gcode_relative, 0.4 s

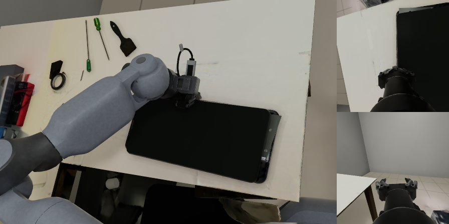R 542 -201 133, 96 16 -23, 16 -99 0, 90. L 430 343 15, 15 -3 -99, -97 17 -15, 0. Camera 129 -18 884, 25 45 -85, 10 -89 -45

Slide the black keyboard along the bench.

T2 G91 G1 X-12.0 Y1.8 Z0.7 A0.1 B0.2 C0.4 S0.0
